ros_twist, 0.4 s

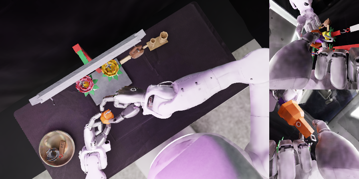R 407 126 316, -8 93 -36, -99 -4 13, 42, tips -55 -68 198, -50 -119 198, -27 -77 97, -7 -80 91, 11 -88 81. L 397 150 239, 10 -98 19, 99 7 -14, 12, tips -45 84 190, -45 105 190, -27 77 97, -6 80 92, 12 87 83. Camera 379 24 1045, 6 -5 -100, -58 -81 0

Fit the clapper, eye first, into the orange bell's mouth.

right_twist: {linear: {x: 0.013, y: -0.040, z: 0.092}, angular: {x: 0.00, y: 0.00, z: 0.00}}
right_gripper: {position: 0.043}
right_thumb: {thumb_x: 0.000, thumb_y: 0.000, thumb_z: 0.000}
right_index: {index_x: 0.000, index_y: 0.000, index_z: 0.000}
right_middle: {middle_x: 0.000, middle_y: 0.000, middle_z: 0.000}
right_ring: {ring_x: 0.000, ring_y: 0.000, ring_z: 0.000}
right_little: {little_x: 0.000, little_y: 0.000, little_z: 0.000}
left_twist: {linear: {x: 0.000, y: 0.000, z: 0.000}, angular: {x: 0.00, y: 0.00, z: 0.00}}
left_gripper: {position: 0.000}
left_thumb: {thumb_x: 0.000, thumb_y: 0.000, thumb_z: 0.000}
left_index: {index_x: 0.000, index_y: 0.000, index_z: 0.000}
left_middle: {middle_x: 0.000, middle_y: 0.000, middle_z: 0.000}
left_ring: {ring_x: 0.000, ring_y: 0.000, ring_z: 0.000}
left_little: {little_x: 0.000, little_y: 0.000, little_z: 0.000}
